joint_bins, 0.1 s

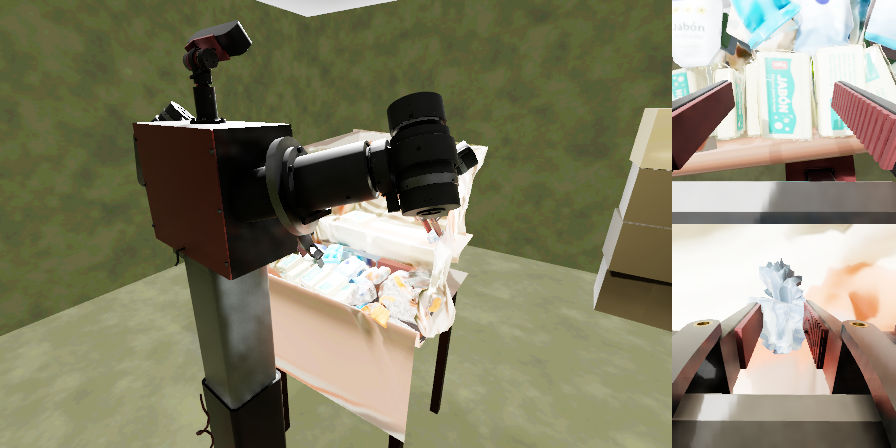R joints -18 85 68 -41 8 92 48, 698 -180 51, 40 -31 -86, -27 -94 22, 34. L joints 36 99 -17 -105 -18 123 -104, 321 98 -13, 54 9 -84, -6 -99 -14, 81. Camera -430 -635 506, 72 60 -34, 64 -77 0

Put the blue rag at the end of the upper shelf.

128 129 127 129 127 127 129 183 128 128 128 128 128 128 128 241
